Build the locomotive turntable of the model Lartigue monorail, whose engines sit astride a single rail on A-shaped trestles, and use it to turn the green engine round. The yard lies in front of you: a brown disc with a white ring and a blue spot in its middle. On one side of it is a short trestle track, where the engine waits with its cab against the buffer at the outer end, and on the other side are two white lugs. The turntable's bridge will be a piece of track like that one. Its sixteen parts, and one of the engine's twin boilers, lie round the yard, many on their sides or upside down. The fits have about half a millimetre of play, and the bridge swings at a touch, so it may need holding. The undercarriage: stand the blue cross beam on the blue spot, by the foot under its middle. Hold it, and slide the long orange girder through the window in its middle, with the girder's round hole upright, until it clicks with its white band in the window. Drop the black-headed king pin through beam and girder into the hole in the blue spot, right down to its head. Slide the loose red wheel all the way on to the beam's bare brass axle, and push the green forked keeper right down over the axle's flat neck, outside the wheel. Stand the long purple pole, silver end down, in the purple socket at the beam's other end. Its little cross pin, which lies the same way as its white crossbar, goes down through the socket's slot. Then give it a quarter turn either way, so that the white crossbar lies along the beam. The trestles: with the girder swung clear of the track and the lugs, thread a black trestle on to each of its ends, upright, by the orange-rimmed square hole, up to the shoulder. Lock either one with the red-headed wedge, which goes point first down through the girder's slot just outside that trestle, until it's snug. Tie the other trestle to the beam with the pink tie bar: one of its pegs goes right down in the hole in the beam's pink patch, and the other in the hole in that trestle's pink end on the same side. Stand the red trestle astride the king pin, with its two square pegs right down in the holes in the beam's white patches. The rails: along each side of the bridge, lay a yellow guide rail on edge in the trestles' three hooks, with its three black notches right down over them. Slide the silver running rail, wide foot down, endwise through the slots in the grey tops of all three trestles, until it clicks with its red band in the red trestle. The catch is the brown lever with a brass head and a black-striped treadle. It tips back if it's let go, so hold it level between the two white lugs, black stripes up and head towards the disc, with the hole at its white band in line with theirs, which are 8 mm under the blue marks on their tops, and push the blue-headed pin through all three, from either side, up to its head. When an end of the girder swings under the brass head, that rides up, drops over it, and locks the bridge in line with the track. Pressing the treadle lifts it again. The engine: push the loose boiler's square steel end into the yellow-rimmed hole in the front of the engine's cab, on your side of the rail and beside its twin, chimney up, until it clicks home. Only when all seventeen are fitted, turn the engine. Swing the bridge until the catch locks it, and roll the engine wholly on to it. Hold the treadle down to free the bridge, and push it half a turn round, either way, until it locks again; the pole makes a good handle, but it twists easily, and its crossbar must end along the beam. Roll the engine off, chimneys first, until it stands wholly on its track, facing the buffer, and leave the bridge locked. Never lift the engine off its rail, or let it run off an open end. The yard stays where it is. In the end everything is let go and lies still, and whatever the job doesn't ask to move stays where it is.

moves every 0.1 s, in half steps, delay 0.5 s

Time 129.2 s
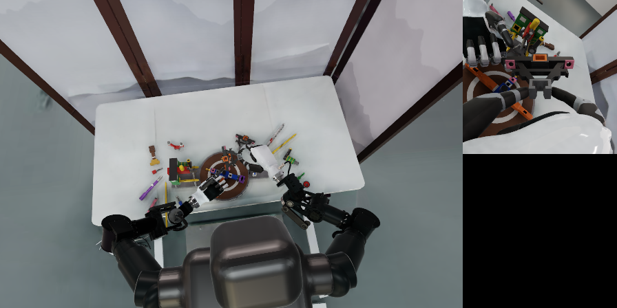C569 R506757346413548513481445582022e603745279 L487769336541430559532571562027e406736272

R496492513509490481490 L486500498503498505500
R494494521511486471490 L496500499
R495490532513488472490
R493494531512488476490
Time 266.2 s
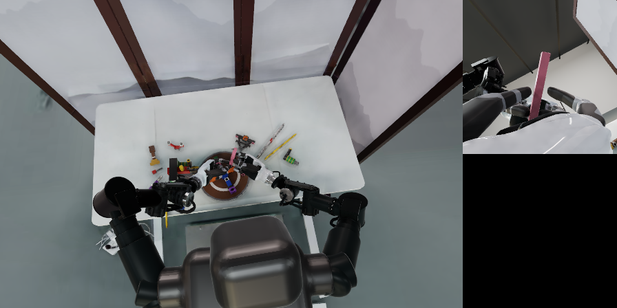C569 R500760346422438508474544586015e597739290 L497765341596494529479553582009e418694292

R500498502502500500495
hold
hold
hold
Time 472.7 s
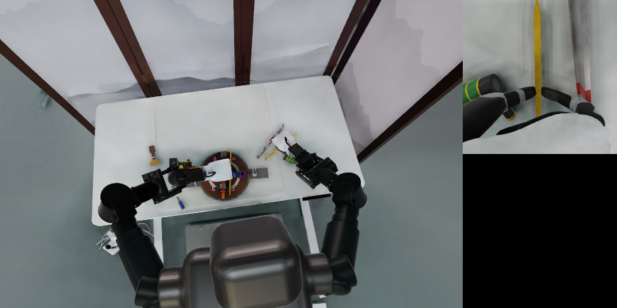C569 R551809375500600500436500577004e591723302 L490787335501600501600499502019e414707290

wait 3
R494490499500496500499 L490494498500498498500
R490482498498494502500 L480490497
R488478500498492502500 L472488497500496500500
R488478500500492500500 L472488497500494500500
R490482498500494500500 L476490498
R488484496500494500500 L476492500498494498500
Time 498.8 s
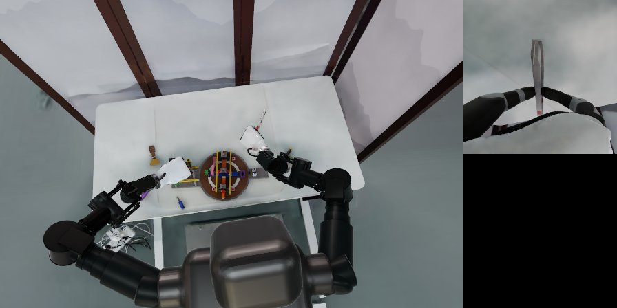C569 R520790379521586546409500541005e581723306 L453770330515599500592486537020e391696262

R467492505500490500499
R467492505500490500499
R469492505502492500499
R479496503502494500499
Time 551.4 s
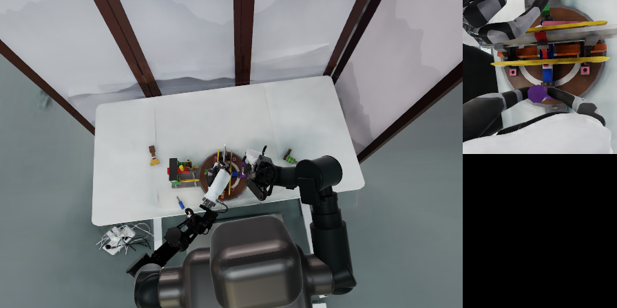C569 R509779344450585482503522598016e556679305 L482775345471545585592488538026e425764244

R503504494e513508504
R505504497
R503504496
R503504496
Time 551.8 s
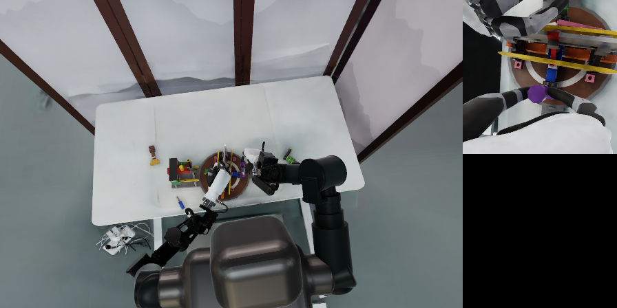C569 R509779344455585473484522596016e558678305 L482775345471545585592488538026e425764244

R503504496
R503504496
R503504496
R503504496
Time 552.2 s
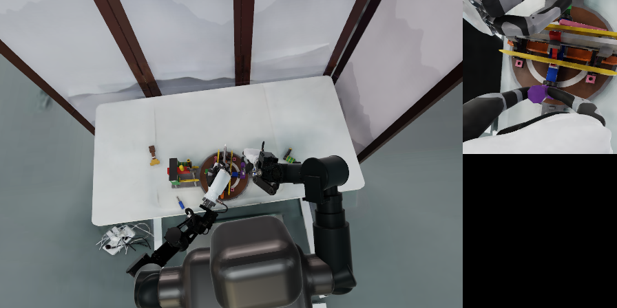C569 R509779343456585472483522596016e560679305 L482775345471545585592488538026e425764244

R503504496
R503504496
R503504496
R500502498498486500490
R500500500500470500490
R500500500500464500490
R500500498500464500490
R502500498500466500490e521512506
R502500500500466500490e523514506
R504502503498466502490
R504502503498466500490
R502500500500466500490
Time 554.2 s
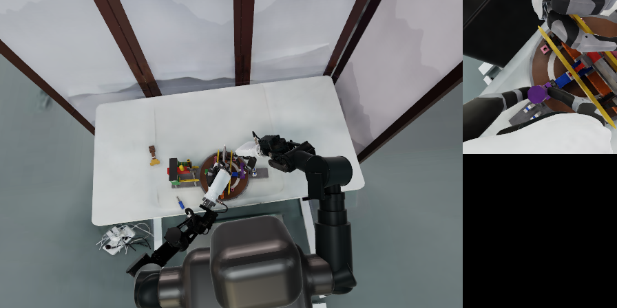C569 R508779343486585449421522558016e564684307 L482775345471545585592488538026e425764244

R503504505500464498490e505554509
R503504505502480498490e517540507
R509506506
R506502503
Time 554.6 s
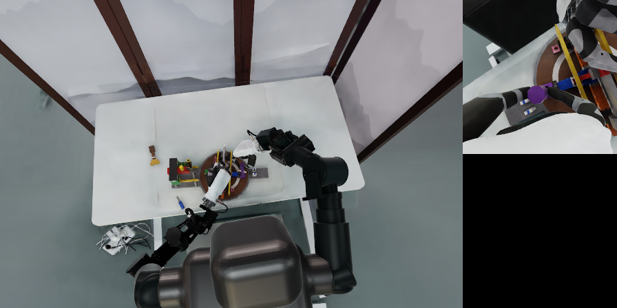C569 R509778342500585448409521535016e564690309 L482775345471545585592488538026e425764244

R506502501
R506502501
R506502503
R504502503
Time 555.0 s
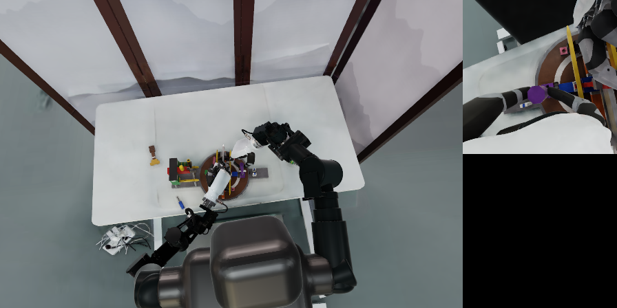C569 R508779343510585449404522517016e563697310 L482775345471545585592488538026e425764244

R504502503
hold
hold
R502500500500500500514
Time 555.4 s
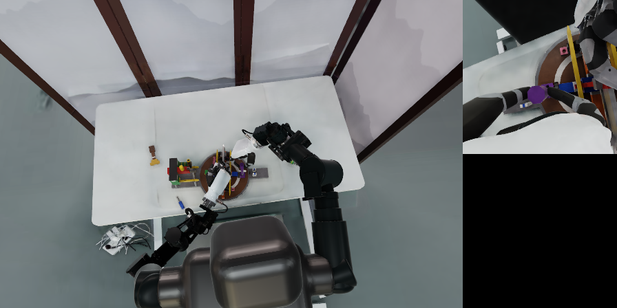C569 R509779343510586449404521517016e563697310 L482775345471545585592488538027e425764244

R500500500500500500508
R500496500500500500518
R494490499500500502515
R490480498499500504509e520498499
R488468498e524494500
R494468499499504504500
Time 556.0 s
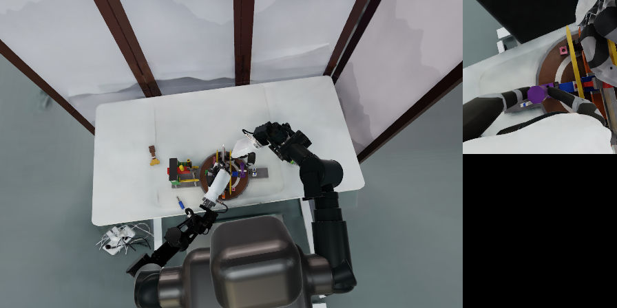C569 R509779343511586449404522517017e563697310 L482775345471545585592488538027e425764244

R492464499501506504500
R488460500503506505500
R494460501501512504500
R496458501501520504500
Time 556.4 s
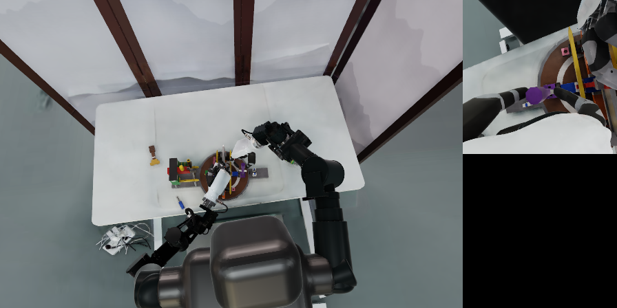C569 R509777342512585449404523516028e565697310 L482775345471545585592488538027e425764244

R500458502503524505500e548478490
R498468502503514505500e535492494
R510476504499514504511
R510474504499518504511
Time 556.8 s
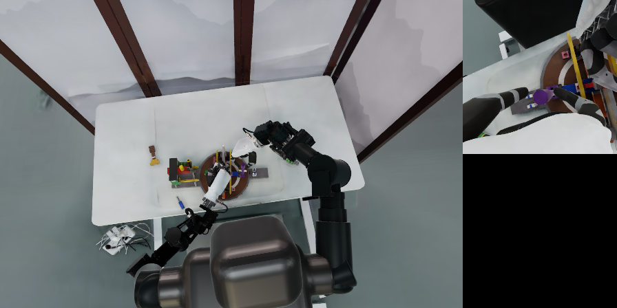C569 R509773342510585449405523521029e569693309 L482775345471545585592488538027e425764244

R511466506503520505506
R503470505503514505500
R505472507501516506500
R509472508501520506500
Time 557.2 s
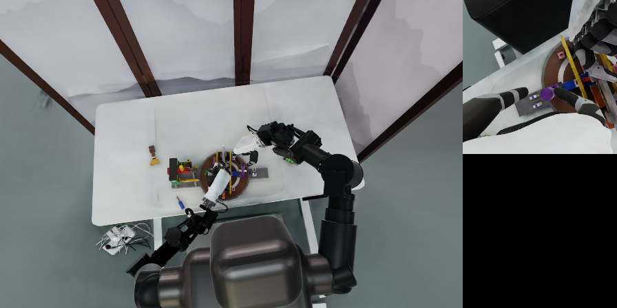C569 R510768342502586449409523534031e576689308 L482775345471545585592488538027e425764244

R517470509503522505500
R507472507503514505500
R509476508503514505500
R513478508503518507500
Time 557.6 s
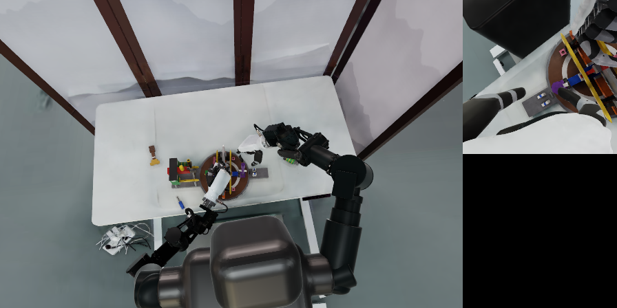C569 R514765342496586449414523545036e581687306 L482775345471545585592488538027e425764244

R519478509503520507500
R513480508501516504500
R513482508501516504500
R517486509503518505500
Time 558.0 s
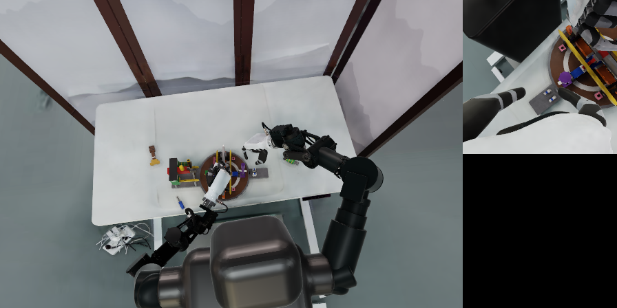C569 R518762343489586451420522556036e586684304 L482775345471545585592488538027e425764244

R520486511503520505500
R515486508501518504500
R515488508501516504500
R519492509503516505500
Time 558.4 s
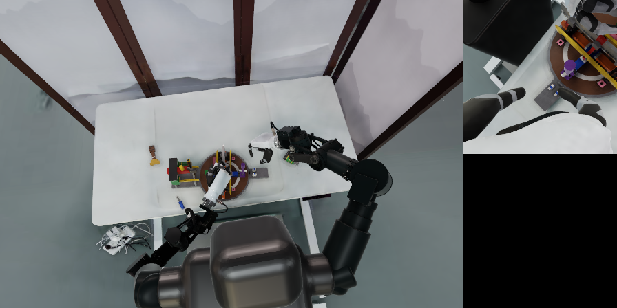C569 R522761345482586453428521566036e591683301 L482775345471545585592488538027e425764244

R520494511503518505500
R519494509501518504500
R519498507501518504500
R519500507501518504500
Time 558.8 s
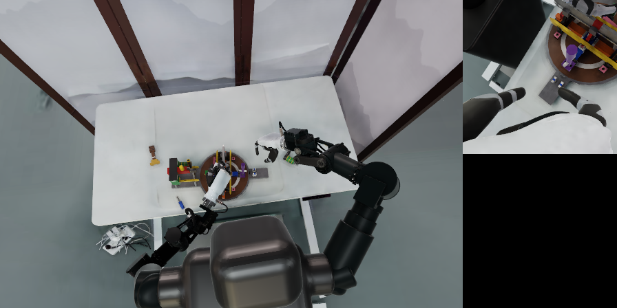C569 R527760346476587456437520575036e595682299 L482775345471545585592488538027e425764244

R519502507501518504500
R519502509501518504500
R513498506501512504500
R511500506501512504500
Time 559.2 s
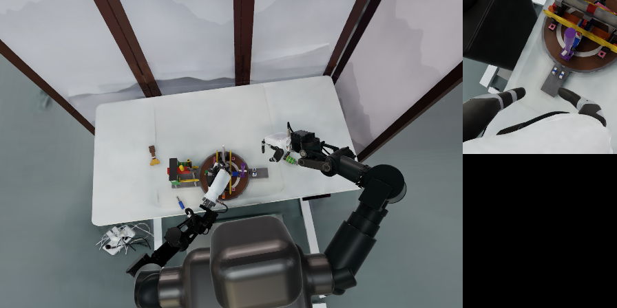C569 R533761348471587461447519582037e598682297 L482775345471545585592488538027e425764244

R515504508501516504500
R519508507501516504500
R519506507501516504500
R513504506500514502500
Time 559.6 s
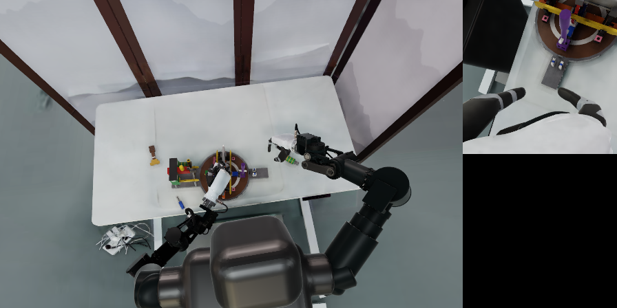C569 R538763349466587465457518588037e601683295 L482775345471545585592488538027e425764244

R513504508502514502500
R513508508501514504500
R517510507499516504500
R517510509501516504500
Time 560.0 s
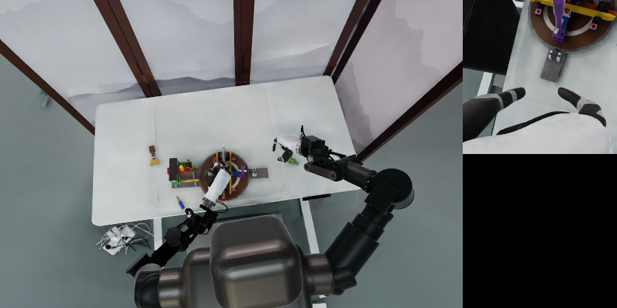C569 R542765350462587469466517592037e603684294 L482775345471545585592488538027e425764244

R515508508501514504500
R515512507501514504500
R515512508502516502500
R515514505500516502500
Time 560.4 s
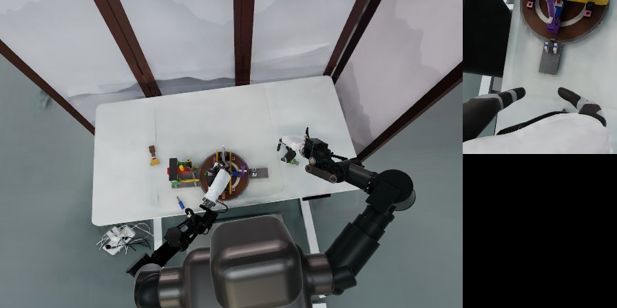C569 R546768351459587473475517595037e604685294 L482775345471545585592488538027e425764244

R513514506501514504500
R513516506501514504500
R507508505502510502500e493494505
R507508505502510502500e489492506
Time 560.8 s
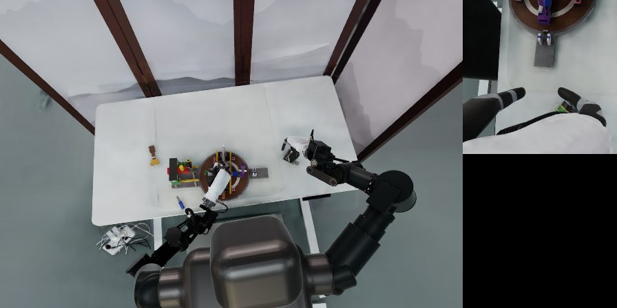C569 R551771353456587478485517597037e605687293 L482775345471545585592488538027e425764244

R498502512503510505500
R504510511501514504500
R511516510502516502500
R511518508502514502500
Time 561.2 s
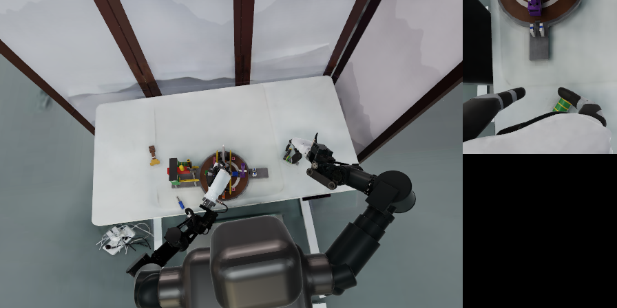C569 R555776353454587483495517598037e606688294 L482775345471545585592488538027e425764244

R505510507501510504500
R505510507502510502500
R507514509502512502500e486502512
R507520507502514502500e484504514
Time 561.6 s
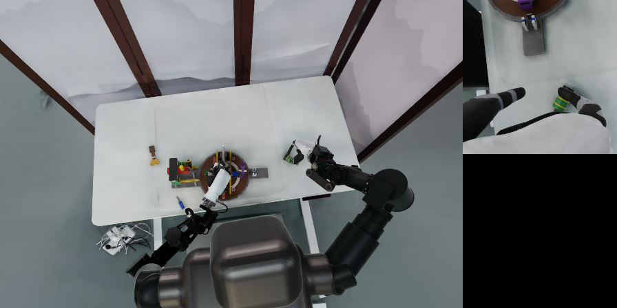C569 R558779355453587487503516599037e605689295 L482775345471545585592488538027e425764244

R502512514506514503500
R502516511503514505500
R501512506501510504500
R503514507502510502500
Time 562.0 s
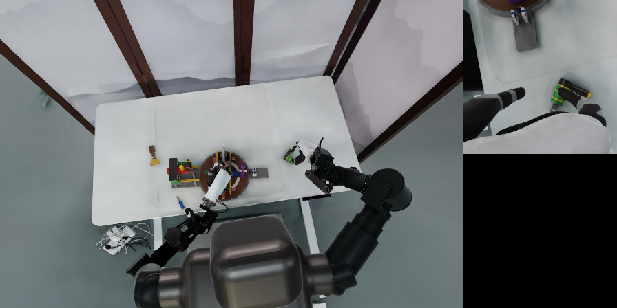C569 R562783355452587491511516598037e604691295 L482775345471545585592488538027e425764244

R505516509502514502500
R505522509500514502500
R503522509502514502500
R503520507502514502500
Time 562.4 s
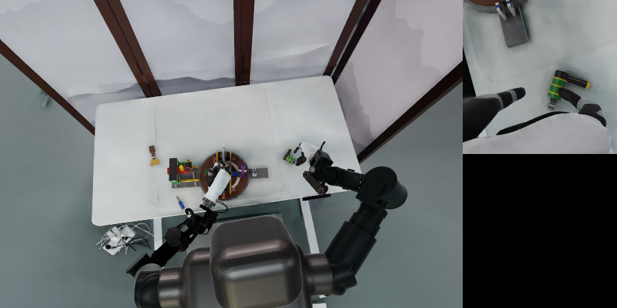C569 R564787356451587497520515597037e603693297 L482775345471545585592488538027e425764244

R499512504501510504500
R497510508501510504500
R497512508502512502500e482506511
R497514508502512502500e480508513
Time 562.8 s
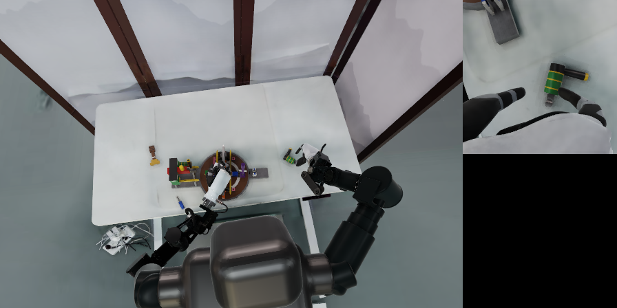C569 R566792357451587501529515595037e602696299 L482775345471545585592488538027e425764244

R490506511504508503500
R494508509504508503500
R495510505502510502500
R495508505502508502500
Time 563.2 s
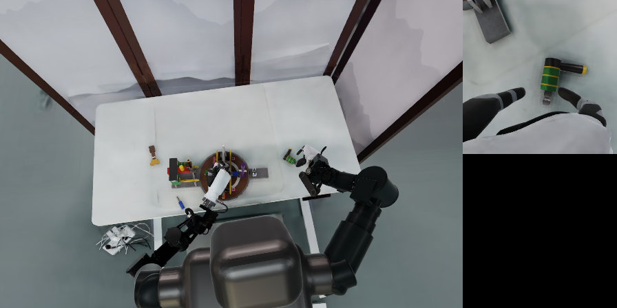C569 R568796357450587505536515592037e600700300 L482775345471545585592488538027e425764244

R495506507502506502500
R495502507502506502500
R493502507502506502500
R493502507502506502500
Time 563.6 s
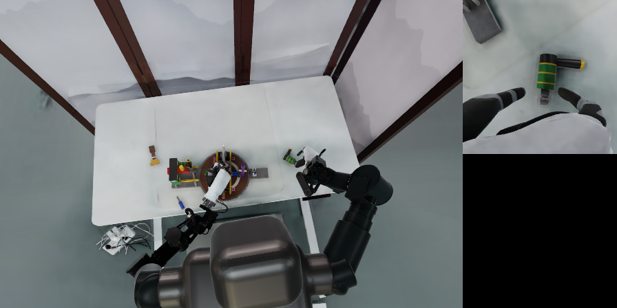C569 R568799358451587509542515590037e598702301 L482775345471545585592488538027e425764244

R493502505
R491502505
R491502507502504502500
R491502507504506503500
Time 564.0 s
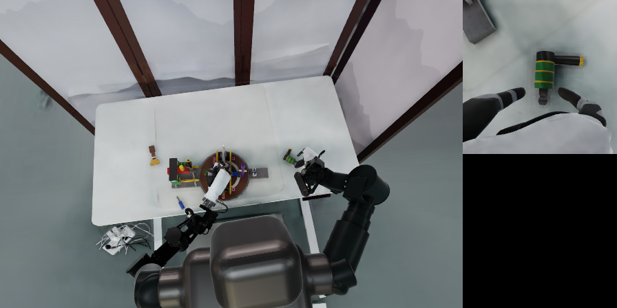C569 R569801358451587510545515588037e597704302 L482775345471545585592488538027e425764244

R493502507502506502500
R491504505e485498508
R491502507502504502500e485498508
R486496512504502503500
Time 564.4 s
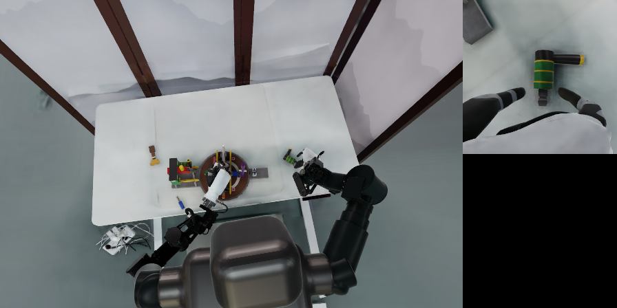C569 R568802358452587511547515587037e596705303 L482775345471545585592488538027e425764244

R488498510504504503500
R491498507
R493498505
R493494507
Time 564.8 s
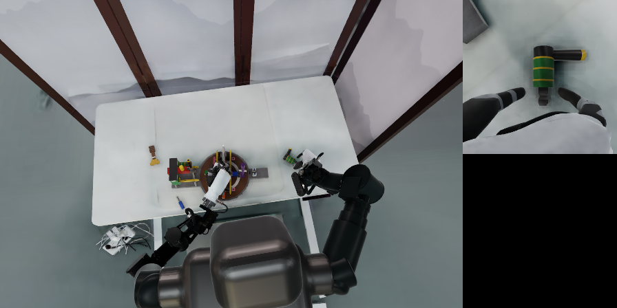C569 R569805358452587512549515586037e594706303 L482775345471545585592488538027e425764244

R493494507
R493494505
R493494505
R495496505
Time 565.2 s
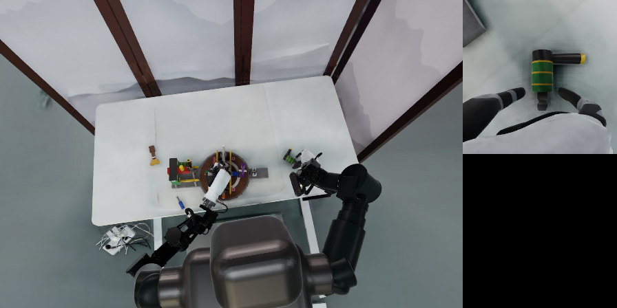C569 R568805359452587513550514585037e593707304 L482775345471545585592488538027e425764244

R495496503
R498498502
hold
hold
hold
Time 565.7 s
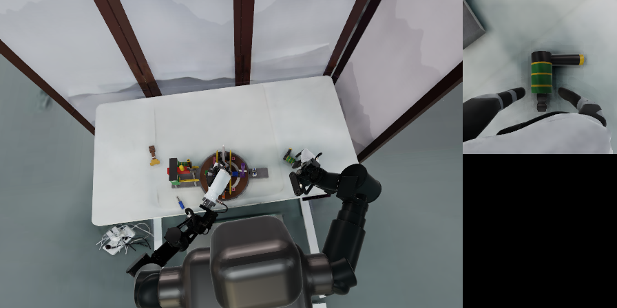C569 R567805359452586514551514585037e593707304 L482775345471545585592488538027e425764244

R498504502
R496510501
R498510500
R498512498
R498512500
R498512498
R500512498
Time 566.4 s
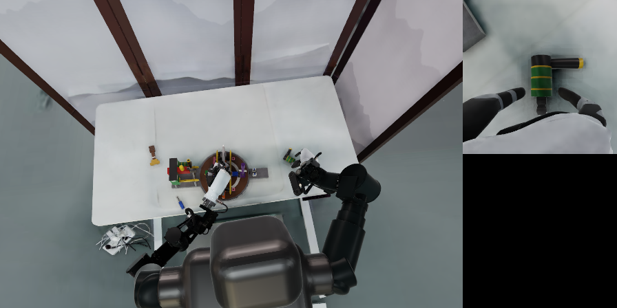C569 R567805360451586515551514585037e593707304 L482775345471545585592488538027e425764244

R500512500
R498510500
R500508498500500500491
R502506498500500500491
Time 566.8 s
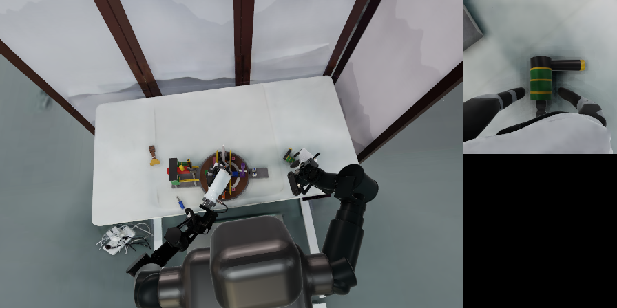C569 R566807360451586515551514585037e592709305 L482775345471545585592488538027e425764244

R504506499500500500489
R502506498500500500492
R502504498498500500475
R502502498498500500478
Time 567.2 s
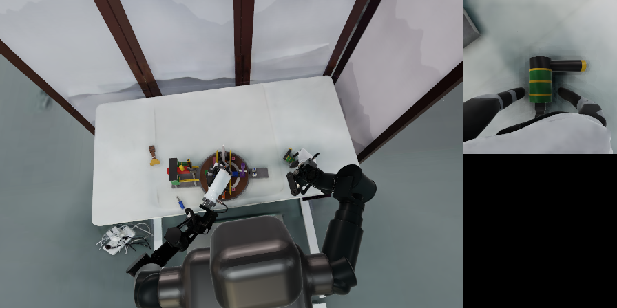C569 R565808360451586515551514585037e591710305 L482775345471545585592488538027e425764244

R502502498500500500480
R502502498500500500480
R502502498500500500480
R502498498
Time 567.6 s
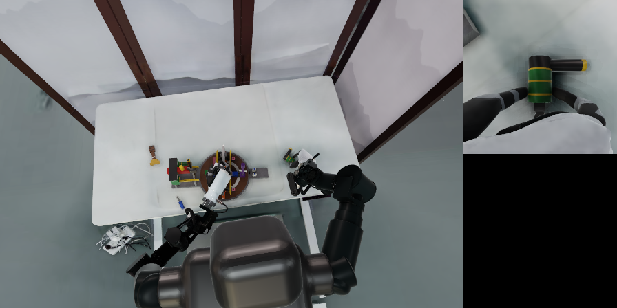C569 R565809360451586515550514585025e591711305 L482775345471545585592488538027e425764244

R502494498
R502486498e495482503
R502480502e495478503
R497480508
R499490506
R501496504
R501496504
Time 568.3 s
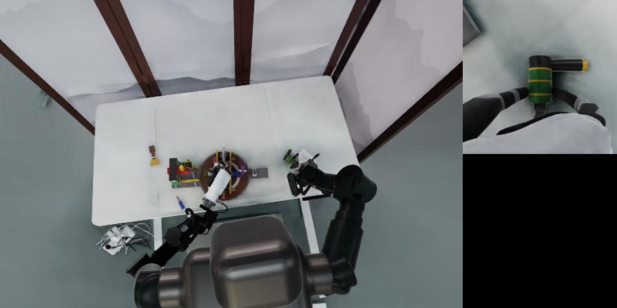C569 R566809359451586514550515585025e591710305 L482775345471545585592488538027e425764244

R501496504
R501496504
R501496504
hold
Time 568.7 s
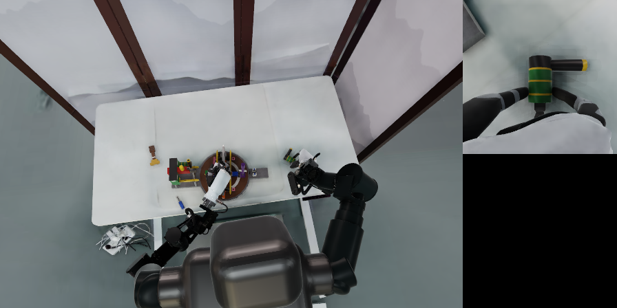C569 R566806360451586514550514585025e591708305 L482775345471545585592488538027e425764244

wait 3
R500494500497502504490 L488498496498498498500
R498490500495504507490 L477496492
R498486498494506509490 L471498489498496498500
R499486496494506509490 L471498489498494498500
R495482495489510516490 L483498495
R490478496484514526490 L494500499
R492474499484516526490 Le508504489
R494476499486516524490 Le510504489
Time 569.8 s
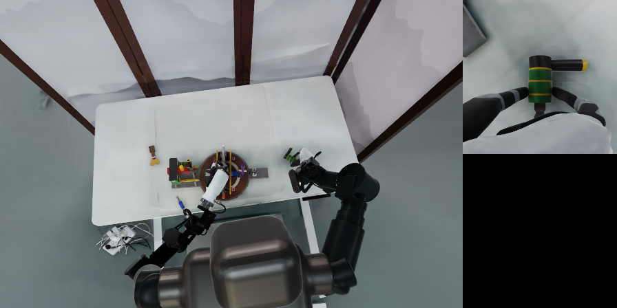C569 R565805360448585514551517584024e592706304 L479774344470546584591487539027e424764242

R494484499491510517490 L500504498
R494484499490510515490e500484500
R485480495487512520490e498480500
R483478503493508517490
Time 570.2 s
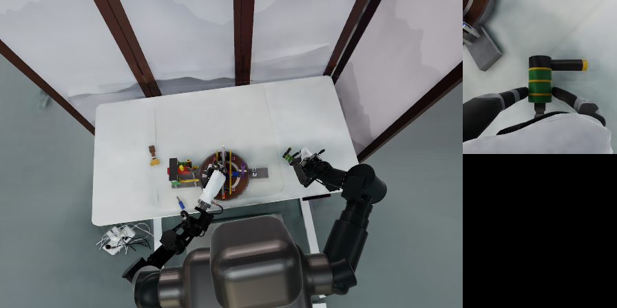C569 R563801359438577511554533577024e596704303 L476774343469546583590487541027e423763240

R486480500491508517490
R485480495487512518490
R486482498489512516490
R484482497489510516490
